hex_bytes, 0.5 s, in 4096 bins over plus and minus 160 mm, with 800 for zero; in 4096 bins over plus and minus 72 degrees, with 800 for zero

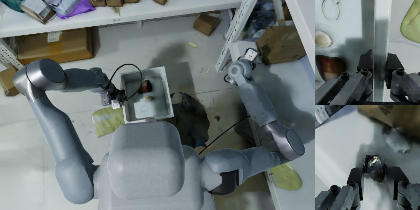R 468 1191 647, 43 71 55, 80 -1 -60, 29. L -183 1301 468, 32 95 5, -93 33 -15, 12. Camera 1554, -1 95 32, 100 1 0

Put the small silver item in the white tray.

7683B74FD8D48BF65FFFF800800800800800800FFF
